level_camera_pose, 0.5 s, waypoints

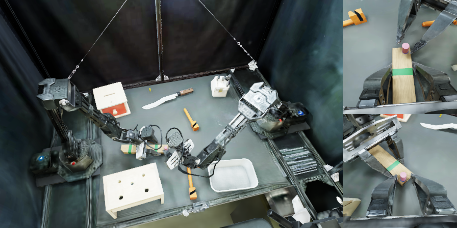R -27 860 467, -61 52 60, 69 -1 72, 29. L -68 890 479, 80 61 -1, -2 1 -100, 42. Camera 905, -1 79 61, 100 1 0
R493715367439552560569499572029 L483723370580561499498501400042

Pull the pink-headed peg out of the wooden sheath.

R493715367439552560569498572000 L483722370580560500499501400025
